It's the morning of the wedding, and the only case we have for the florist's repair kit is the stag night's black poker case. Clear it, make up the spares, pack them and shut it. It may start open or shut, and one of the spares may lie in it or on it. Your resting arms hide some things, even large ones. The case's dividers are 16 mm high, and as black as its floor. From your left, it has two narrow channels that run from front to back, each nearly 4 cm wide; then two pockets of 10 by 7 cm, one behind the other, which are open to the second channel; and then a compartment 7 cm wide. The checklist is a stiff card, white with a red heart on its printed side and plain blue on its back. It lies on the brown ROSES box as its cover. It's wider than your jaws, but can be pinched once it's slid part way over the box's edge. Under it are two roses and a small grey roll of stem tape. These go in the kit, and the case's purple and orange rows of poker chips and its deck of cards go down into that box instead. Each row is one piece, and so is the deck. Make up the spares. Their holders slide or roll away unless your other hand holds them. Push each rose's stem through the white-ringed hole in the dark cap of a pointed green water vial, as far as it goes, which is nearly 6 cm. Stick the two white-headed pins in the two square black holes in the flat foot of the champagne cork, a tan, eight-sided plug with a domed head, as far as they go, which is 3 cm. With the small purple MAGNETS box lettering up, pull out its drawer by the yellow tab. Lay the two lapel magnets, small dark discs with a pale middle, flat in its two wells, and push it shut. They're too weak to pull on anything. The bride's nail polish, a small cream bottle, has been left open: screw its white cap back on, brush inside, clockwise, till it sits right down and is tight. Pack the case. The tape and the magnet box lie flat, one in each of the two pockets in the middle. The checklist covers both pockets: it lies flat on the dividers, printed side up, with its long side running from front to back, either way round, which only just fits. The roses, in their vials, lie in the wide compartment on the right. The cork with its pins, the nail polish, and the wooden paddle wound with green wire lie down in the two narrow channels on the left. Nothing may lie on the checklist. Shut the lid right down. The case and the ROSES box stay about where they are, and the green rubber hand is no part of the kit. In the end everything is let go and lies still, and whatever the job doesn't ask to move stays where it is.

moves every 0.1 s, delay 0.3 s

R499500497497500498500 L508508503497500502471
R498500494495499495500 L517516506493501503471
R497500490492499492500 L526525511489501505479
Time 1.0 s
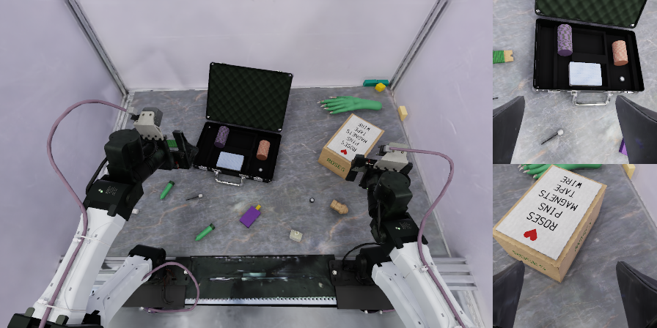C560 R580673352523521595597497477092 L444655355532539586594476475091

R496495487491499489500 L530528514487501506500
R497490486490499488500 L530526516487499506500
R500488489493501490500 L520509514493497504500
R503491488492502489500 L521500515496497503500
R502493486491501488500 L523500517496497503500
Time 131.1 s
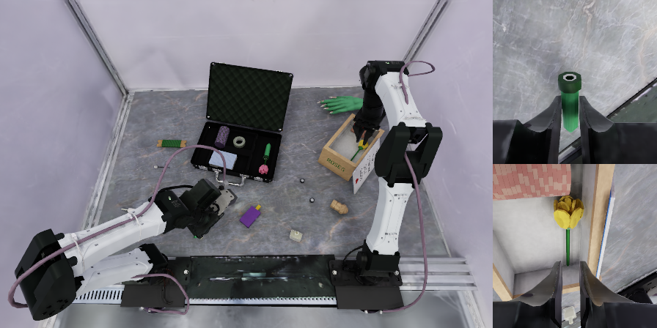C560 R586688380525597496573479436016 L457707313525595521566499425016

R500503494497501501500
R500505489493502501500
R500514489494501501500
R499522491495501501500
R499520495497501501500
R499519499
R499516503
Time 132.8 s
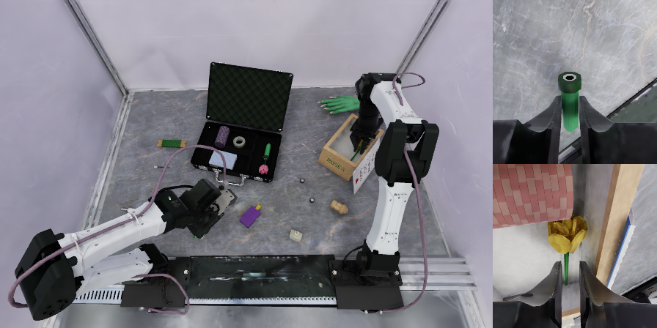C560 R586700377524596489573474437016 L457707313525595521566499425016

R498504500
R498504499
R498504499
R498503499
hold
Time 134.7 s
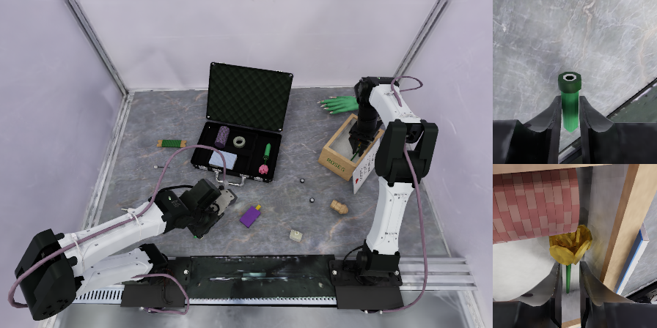C560 R586702377524597489573475437016 L457707313525595521566499425016

hold
R500499500501500499484
R500499500501500499484
R500499500501500499490
hold
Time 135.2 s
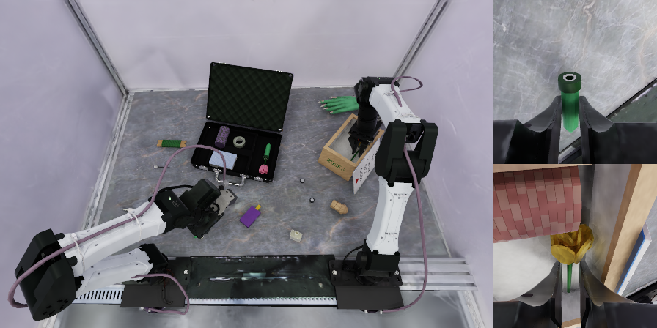C560 R586702377523597490573475436010 L457707313525595521566499425016

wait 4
R502492503
R504486506
R505470511503500499497
R506458515506500499497
R505456509505499499497
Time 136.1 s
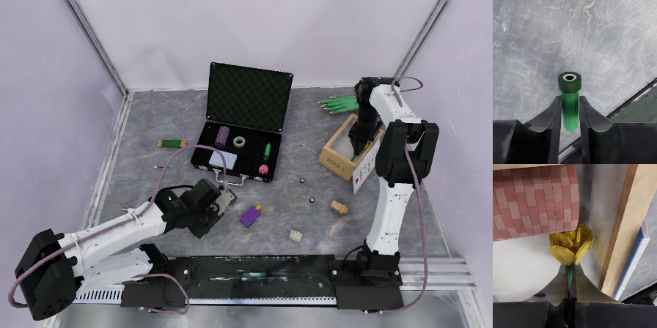C560 R586701377524597491573476436004 L457707313525595521566499425016

R505458502504499499497
R495474489500500499497
R485485480
R473492473497501499497
R465496470496502499497
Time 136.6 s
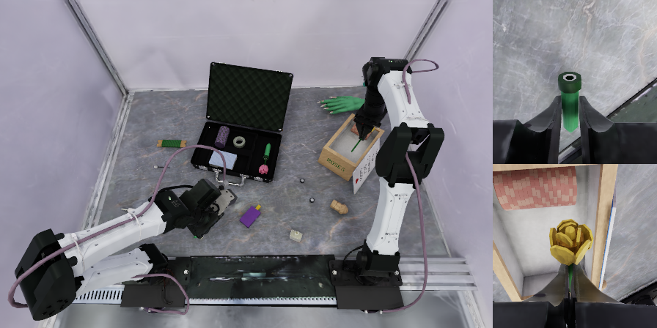C560 R587686383524597502573483433004 L457707313525595521566499425016

R459499472497502499497
R470502480498502499497
R472503479498503500497
R472502480499504500497
R465502476498504500497
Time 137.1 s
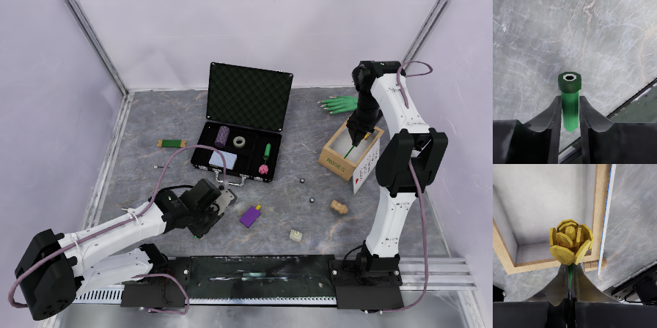C560 R575683372524597498572481433004 L457707313525595521566499425016

R468501482499503500497
R467502481499503500497
R468503477498504501497
R463504472497505501497
R468502478497503501497
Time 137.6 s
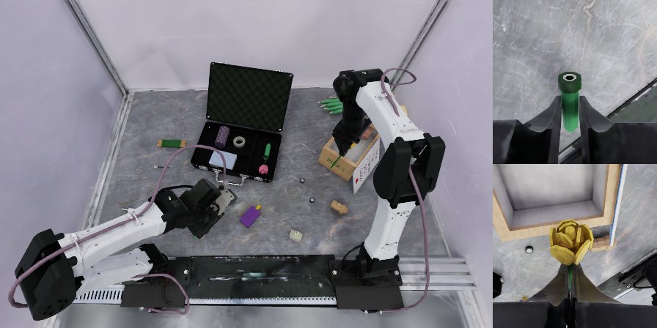C560 R564682364525597497570480432004 L457707313525595521566499425016

R467502478497504501497
R467504475496504501497
R463506468495505501497
R469504473495503501497
R471510475495504501497
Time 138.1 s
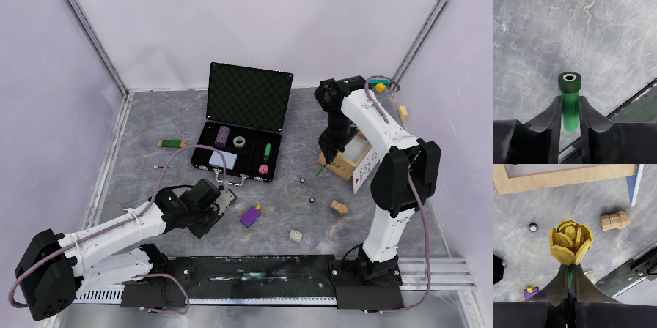C560 R553683357524597497568481429004 L457707313525595521566499425016

R473517476495505500497
R470525472495505500497
R466531474496504500497
R466533478498504501497
R468535482498505502497
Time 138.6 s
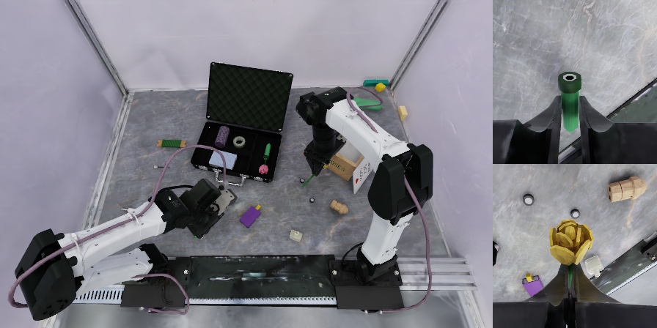C560 R542687346525597492566477429004 L457707313525595521566499425016

R475528488499504502497
R475529488498504502497
R475532487498504501497
R475535484497503500497
R477534485496502500497
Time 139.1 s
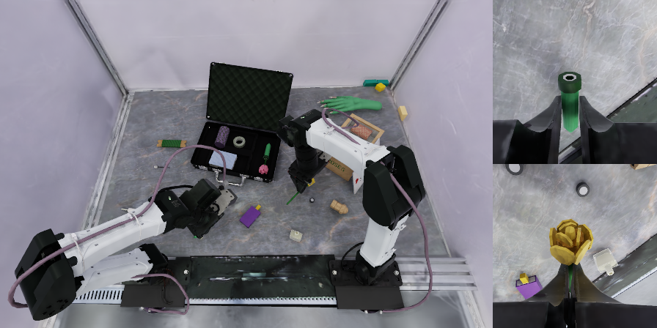C560 R532697339523597491564478427004 L457707313525595521566499425016

R483533489495502499497
R488532492495502499497
R492530492495502498497
R494527492495501498497
R494524492495501498497
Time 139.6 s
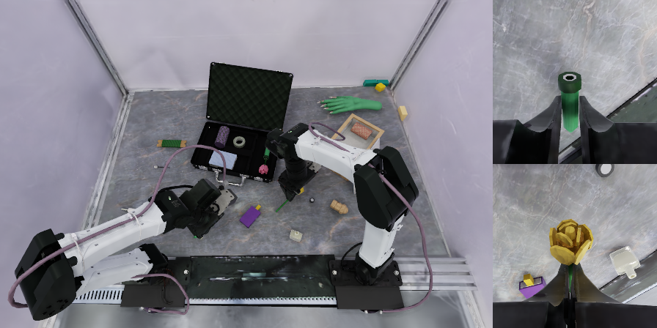C560 R525705336521597492563480425004 L457707313525594521566499425016

R495523492495500498497
R497521491494500497497
R499521491494500497497
R500521492494500497497
R500521491494499497497
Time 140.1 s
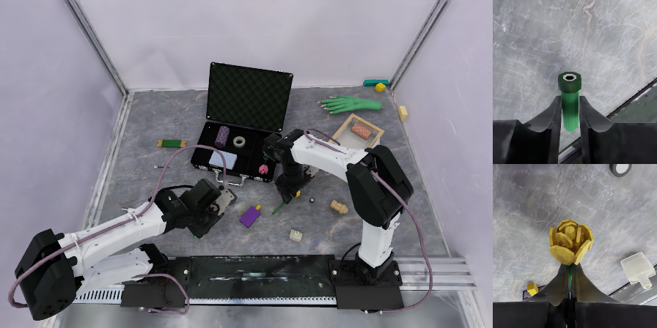C560 R523709335520598492562481424004 L457707313525594521566499425016

R500519491494499497497
R500516492494499497497
R500514491494499497497
R501513491494499497497
R501513491494499497497
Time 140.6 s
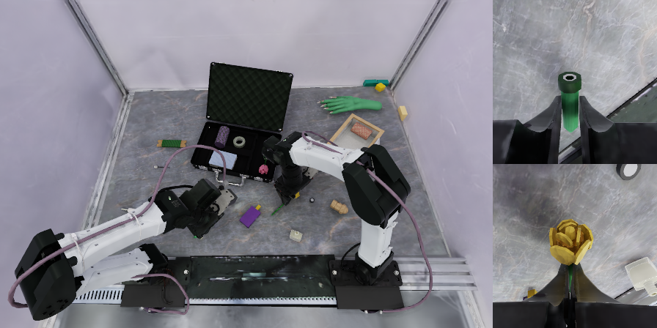C560 R523712336520598493562482424004 L457707313525594521566499425016

R501513491494499497497
R501512491494499497497
R501507493496499498497
R501502496
R501499499
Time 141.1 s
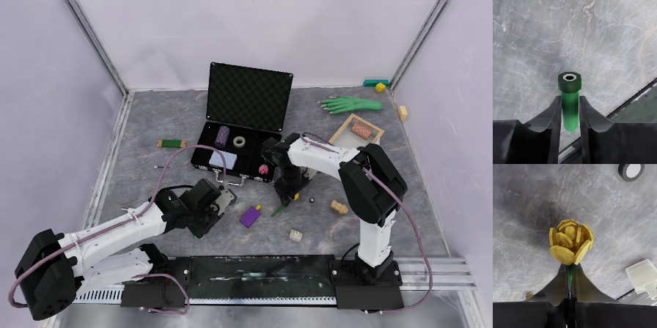C560 R523715334522597489562478425004 L457707313525594521566499425016

R501499499
R501499499
R501498499
R501498499
hold
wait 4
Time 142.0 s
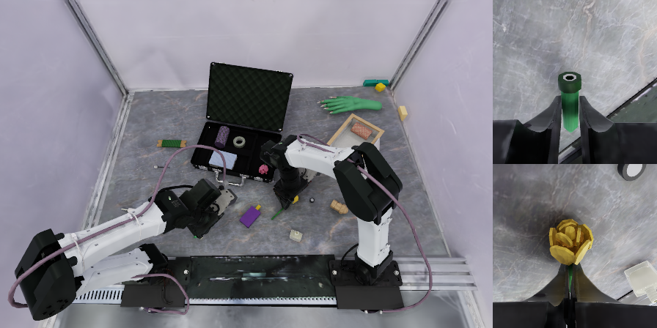C560 R523715333523597487562476425004 L457707313525594521566499425016

hold
R500499501500500500517 L497492504501498500490
R500499501500500500517 L495484508501495499490
R499495501500500500515 L491472515502492499490
R499491502 L488463519502489498490
R499488502 L485461518502488498490
R497474504 L485468512500491499490
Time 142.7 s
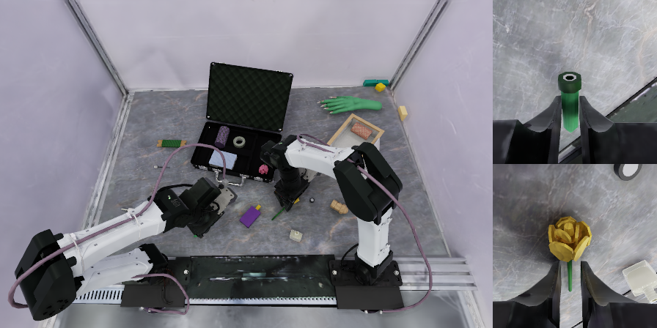C560 R523715333523596487562475426020 L457704315526594523568499427016

R496461505 L485476506499493501490
R496456505502500503500 L487483502498495502490
R497455503501495504500 L490490498498498502490
R500459500499491504500 L493495497
R501470500498491504500 L494499496
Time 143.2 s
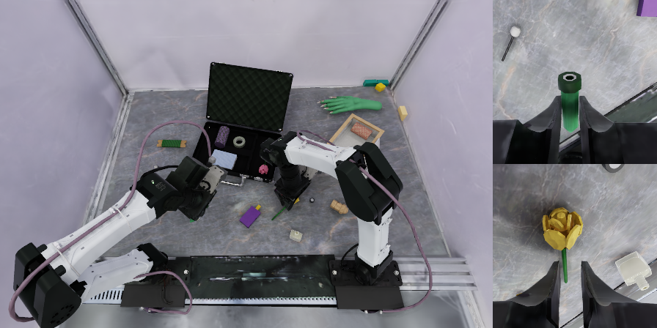C560 R523709333524596486562474426020 L454691323525592530578499437016

R501481500497486506500 L495499497
R500488500495481508500 L496499498
R499490502495476510500 L496499498
R497491503495474511500 L497499499
R497493505495473512500 L498499500
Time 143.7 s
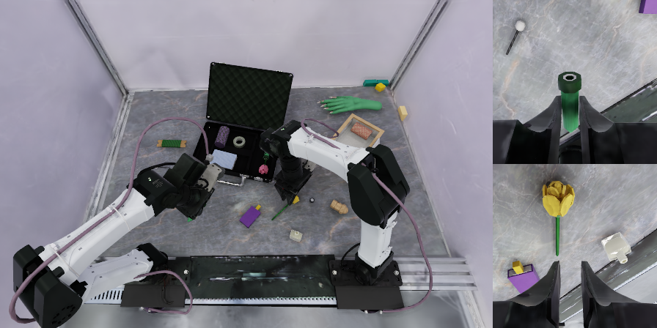C560 R523700332522596485571473435020 L453690322524593529578499438016

R497494506495472512500
R497496507496472513500
R497498507496472513500
R497500508496472513500
R495500509497472513500
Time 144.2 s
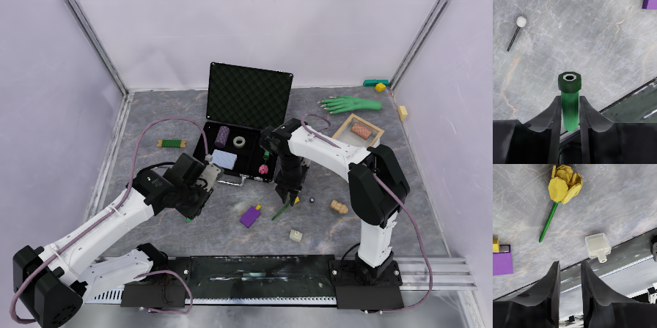C560 R523698331517597483590478463020 L452690322523593528578500438016

R494501510497471514500
R494502511498471514500
R494503511498471514500
R494503511498471514500
R493503511499472514500
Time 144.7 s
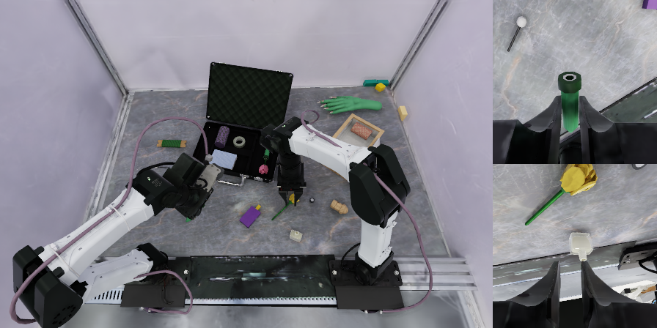C560 R523697329511597481599488496020 L452690322523593528578500437016

R492503512499472515500
R492503512500472515500
R492503511500471515500
R492503511501471516500
R492503511501471516500
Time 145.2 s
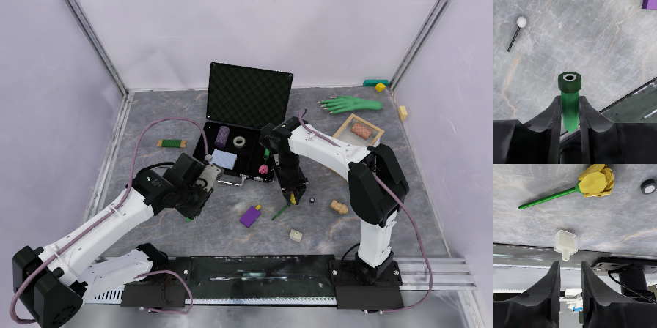C560 R523697329507597479596500529020 L452690322523593529578500437016

R492503511501471516500
R492503509501471516500
R492502509502471516500
R492502508502471517500
R492502507502471517500
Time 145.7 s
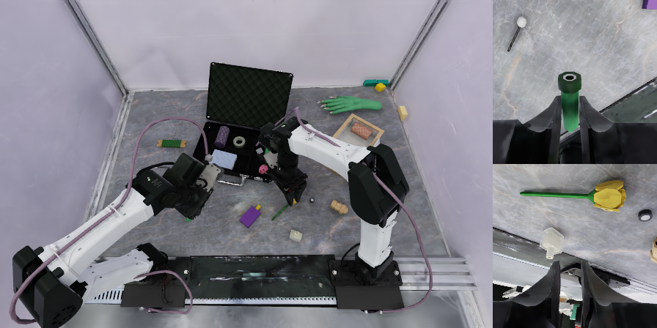C560 R523697330501597477581513558020 L452690322523593529578500437016

R493501505502471517500
R492500505503471517500
R492498505504471518500
R491497505505471519500
R490496504505470519500
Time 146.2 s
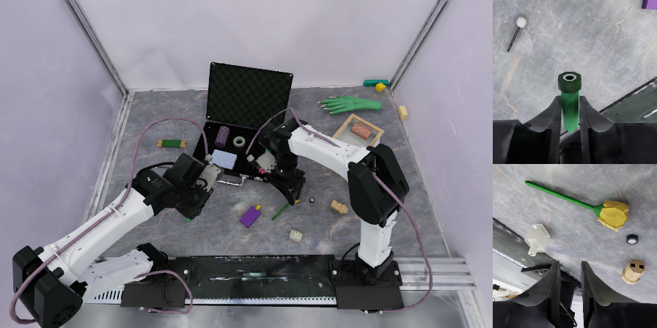C560 R523699331496597474556523580020 L452690322524593529578499437016

R490496504506470519500
R489497505506470519500
R489498504506471520500
R489498505506471520500
R489498505506471520500
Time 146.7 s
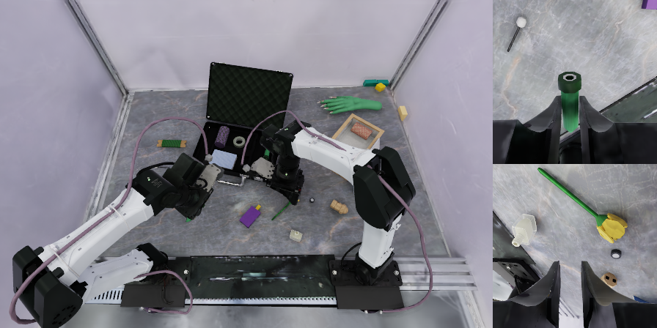C560 R524699331491596474523528593020 L452690322524593529578499437016

R488497506506471520500
R488497506507471520500
R489497506507471520500
R489497505508472520500
R489496506508472520500
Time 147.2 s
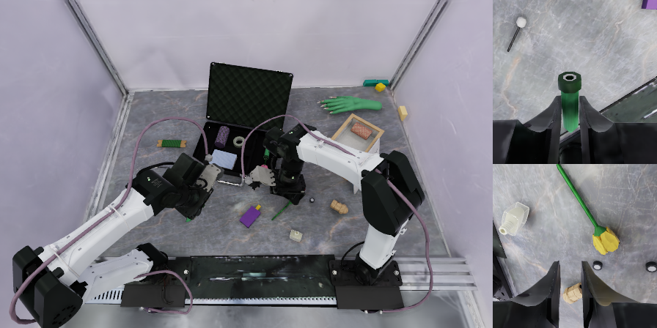C560 R523699330485595472488526596020 L452690322524593529578499437016

R489496506508472521500
R489496506508472521500
R489502506508474520500
R489505507508477518500
R489505507506483515500
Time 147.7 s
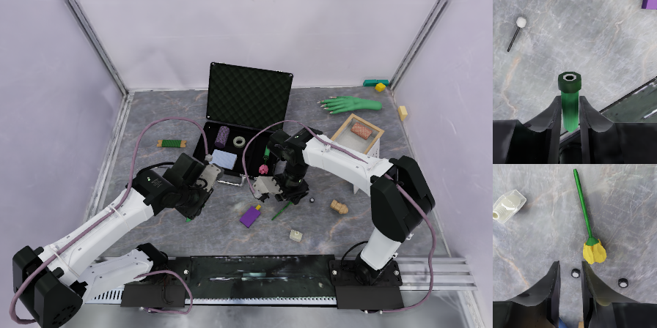C560 R523699329479594471453516587020 L452690322524593529578499437016

R489505508505489513500
R489504508504494511500
R490506507503497510500
R491506507503498509500
R491507507503498508500
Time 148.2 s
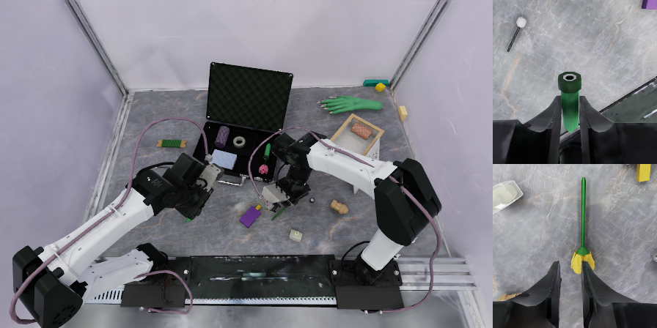C560 R522702329476592470435508576020 L452690322524593529578499437016

R491504507502499508500
R491502507502500507500
R492500506501500507500
R493500505501500506500
R493500504501500506500
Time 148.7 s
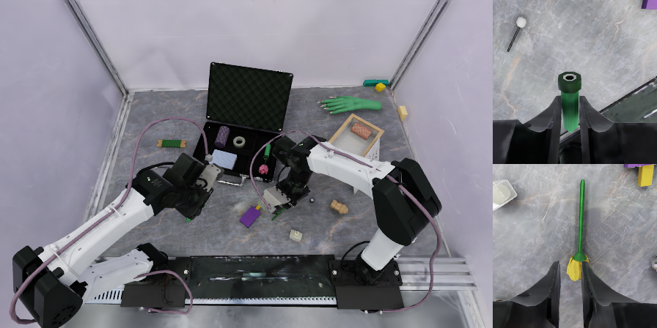C560 R522704330475592471433505574020 L452690322524593529578499437016

R493500504501501506500
R494500504501501505500
R495499503501500504500
R497498502
R498498501
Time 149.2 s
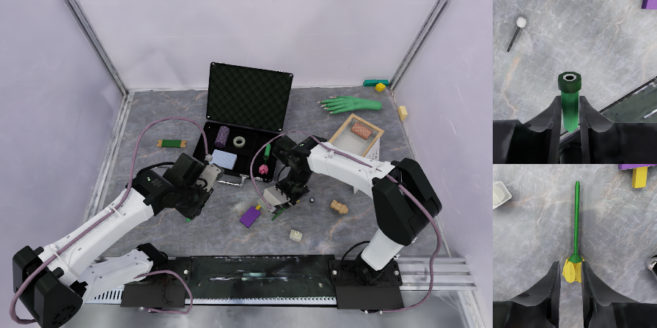C560 R521704330472592471434503575020 L452690322524593529578499437016

hold
hold
hold
hold
hold
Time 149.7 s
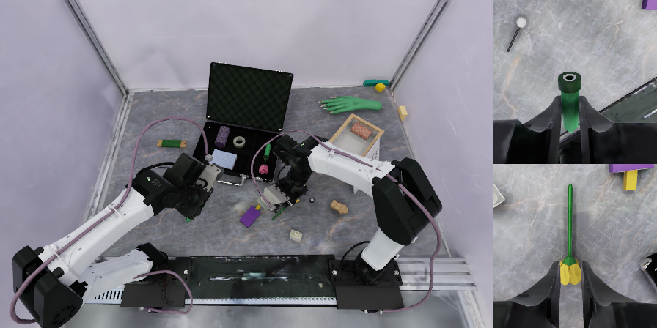C560 R520704331470591472433501574020 L452690322524593529578499437016

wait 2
R502508499
R502515499499501499500
R502515499
R501516501
R500517502
R500520501
R500520500
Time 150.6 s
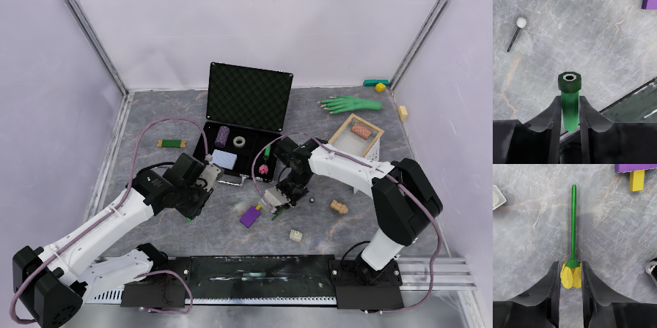C560 R520706330469591472433500574020 L452690322524593529578499437016

R500519501
R500519500
R500520500
R501520500
R501517499
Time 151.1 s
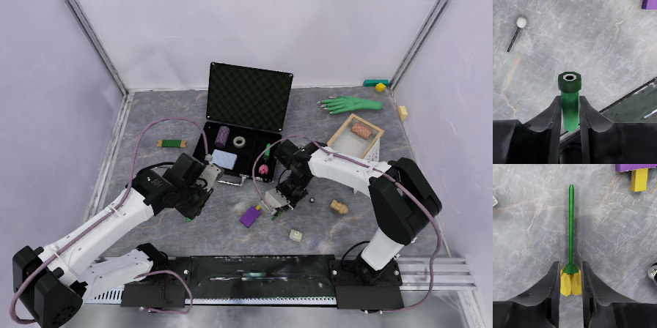C560 R520710331469591473433499575020 L452690322524593529578499437016

R501513499
R501511499
R501510499
R501510499
R502510498498501498500
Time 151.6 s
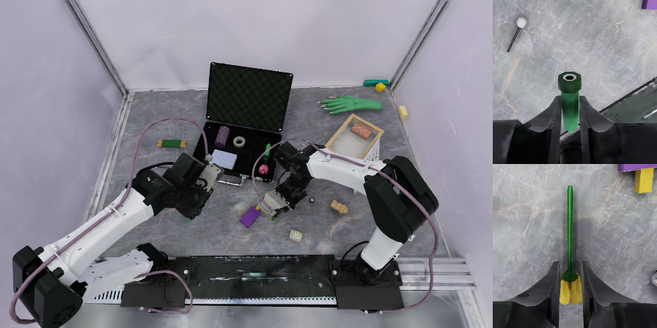C560 R520712331468591473433499575020 L452690322524593529578499437016

R502509498
R501506499
R500502500
hold
hold
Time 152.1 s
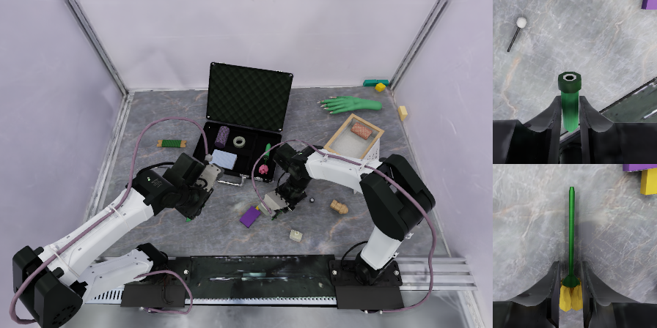C560 R520714331470591472433501575020 L452690322524593529578499437016

hold
R500499500500501500480 L502500501497499498490
R500499500500501500480 L504501503495499496490
R500499500500501500488 L509503506489498491490
L515504509485499487490
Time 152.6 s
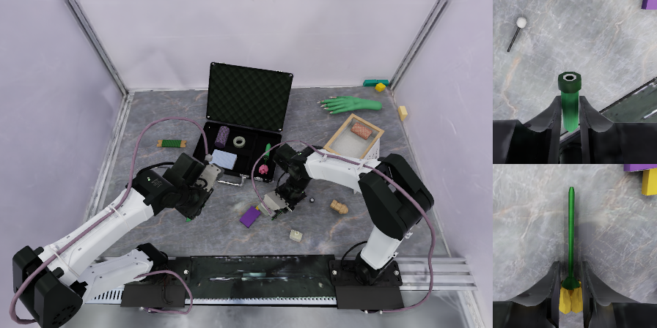C560 R520715331470591472433501575012 L452690322524593528578499438016

R500491500 L520504511482500483490
R499483501 L524504510481501481490
R493471506502499504497 L525502508482502480490
R485458512504498508497 L525501506483502481490
R482455515506498510497 L521499504486502483490
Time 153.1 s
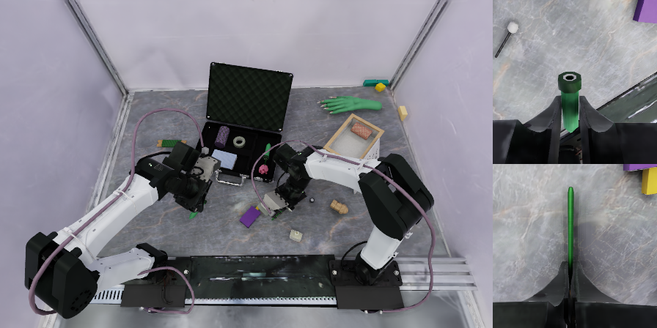C560 R521715330470591471434502575004 L455693326534593514581479446016

R475455519508497515497 L520498503487502484490
R472459520508496517497 L519499503487502484490
R471464521508495518497 L518499503487501485490
R465465525511494521497 L516499502488501487490
R461466529513493524497 L514498501489501488490
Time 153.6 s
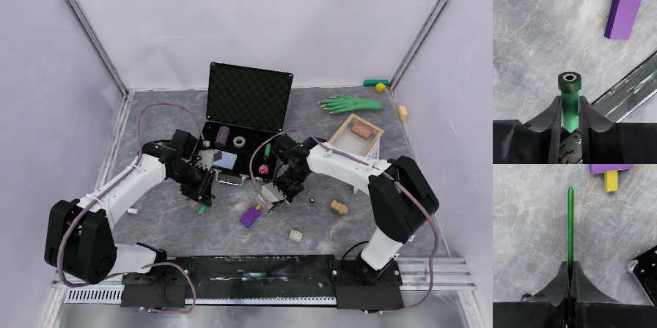C560 R515704335462589476434493575004 L460694330550587499577456454016

R465471526512493521497 L511496499492502490490
R461470531515492524497 L508497497494502493490
R458470534517491526497 L506497495496502495490
R455473536519490528497 L505497495497502496490
R454476538520489529497 L504497495497502497490
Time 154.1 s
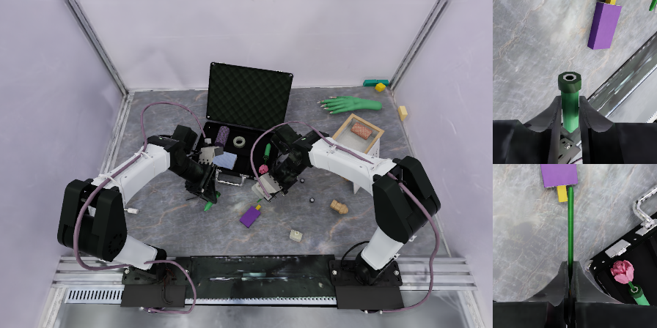C560 R506698341448583480435476572004 L464695332558581492572444460016

R455485536521489529497 L504498495497502497490
R458493533521488528497 L503498496497502497490
R461502527520488526497 L502499496497502498490
R463503523520488525497 L501499496
R470498518517491520497 L499499496
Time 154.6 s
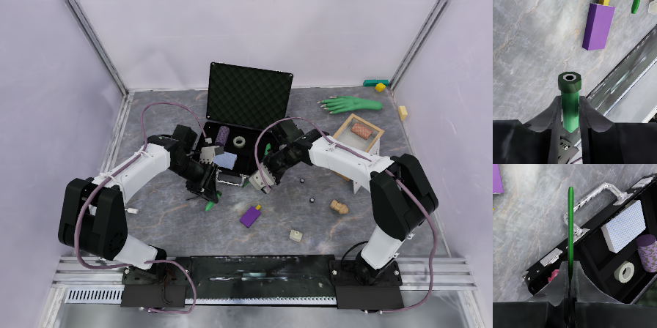C560 R493695352427568489440446559004 L465694332561579491570441460016

R474491508515493516497 L499500496
R476485501512495513497 L499500498
R477485496510495510497
R479486493508496508497
R481485492506496507497
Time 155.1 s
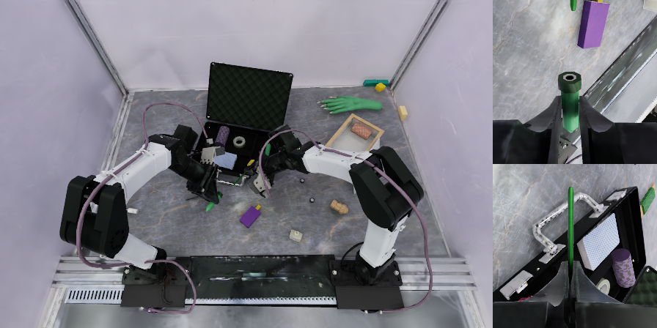C560 R486700357418556491447430548004 L465694331562578488569439460016

R484487493505498506497
R487486494504499505497
R487486494504499504497
R487485494504499504497
R490484497505500504497
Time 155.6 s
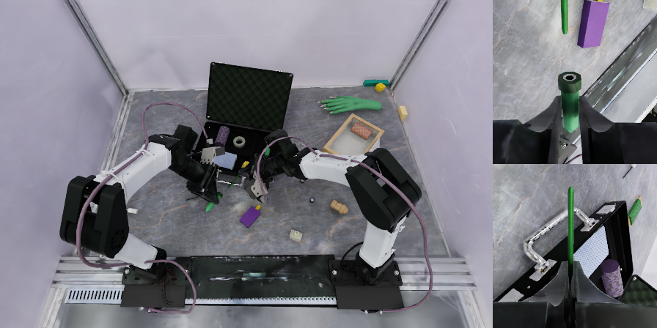C560 R482700353416553490449426544004 L465694331562578488569439460016

R492485499505500504497
R494484502506501503497
R494483504506501504497
R494482503506500504497
R494482503506500504497
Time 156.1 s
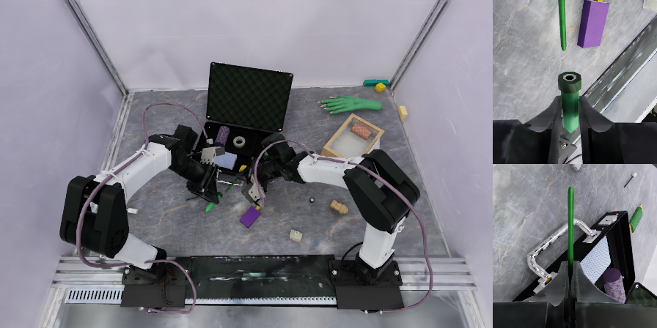C560 R480701351416553489448427545004 L465694331562578488569439460016

R494483502505500503497
R496488502504500502497
R498495502
R500500502
hold
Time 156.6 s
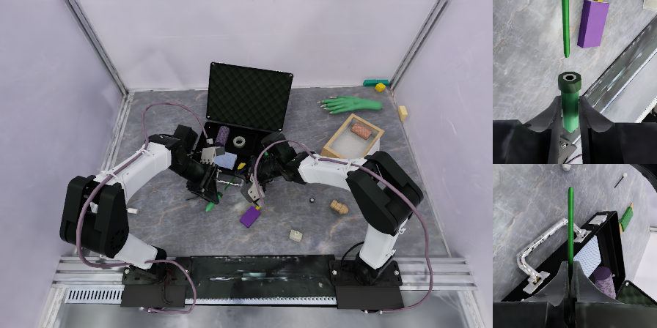C560 R479696351414551491451423541004 L465694331562578488569439460016

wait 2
R499501499
R498501498
R496501495500498500497
R494501493
R494501492
R494501492500497500497
R494501492
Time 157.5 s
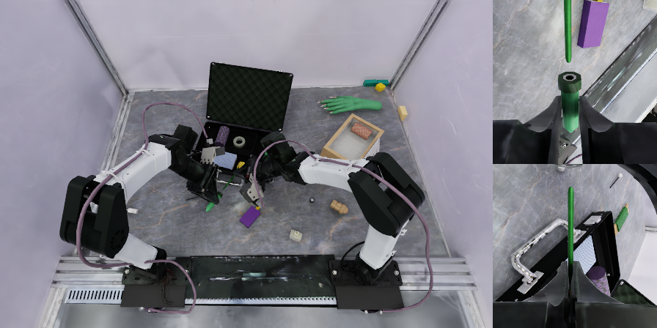C560 R478696351414551491450423540004 L465694331562578488569439460016

R495501493499498500497
R495501493
R495501494499498500497
R496501494
R497501494
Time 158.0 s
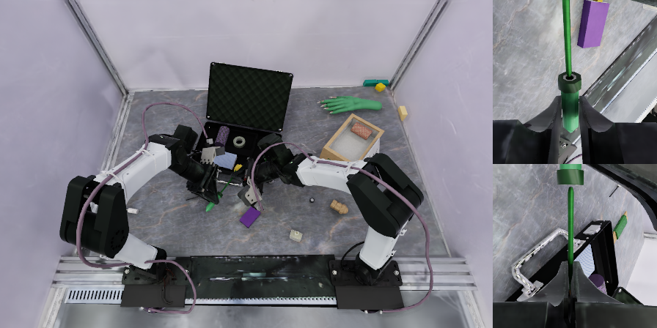C560 R476696348414551489449423539004 L465694331562578488569439460016

R496501492499500501497 L500500501501499500490
R496500491499501501497 L500500502
R497500491 L501499502
R496499489 L502499502
R495498487499501501497 L503499503
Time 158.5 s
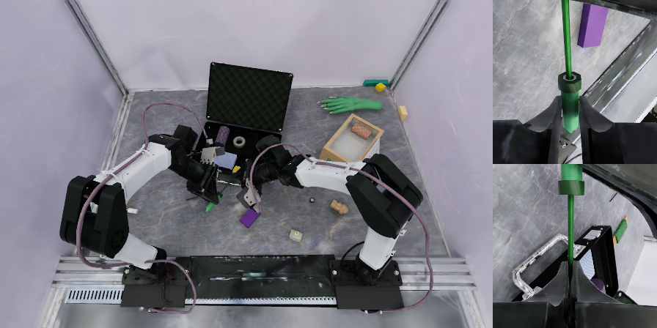C560 R475696347414551489450423539004 L465694331561578488569440460016

R494498486 L503499504
R493498485 L503498504503500498490
R492497484 L504498505503500498490
R491497484498497501497 L504498505503500498490
R490497482499497502497 L504498505503500498490
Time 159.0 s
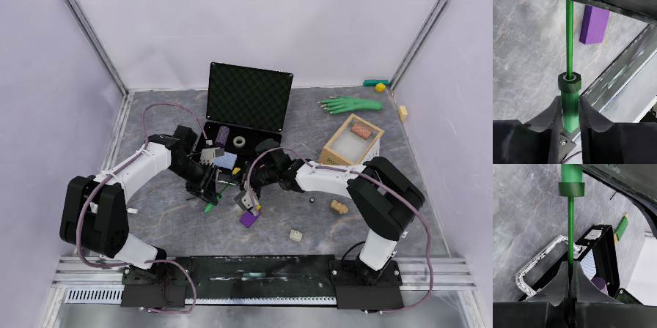C560 R475696346414551493451423541004 L464695330560579487570440461016

R490497481499496502497 L504498505503500498490
R491497483499497502497 L503498505503500498490
R492497483498497501497 L503498503
R492497483498497501497 L502498502
R493497482498497501497 L501498500
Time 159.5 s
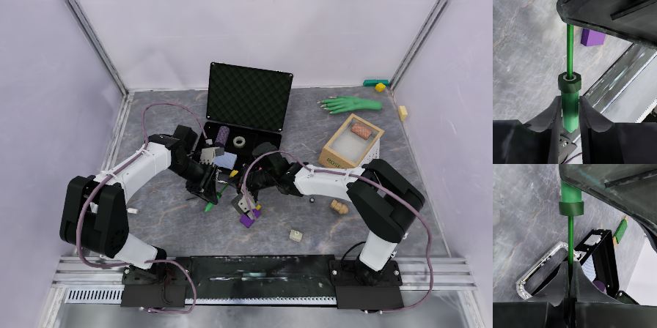C560 R472696343414551493451423540004 L465695331560579489570441461016

R493498482498497501497 L501498499
R493498482498497501497 L501498499
R493498482498497501497
R492498482498497502497
R492498481498497502497
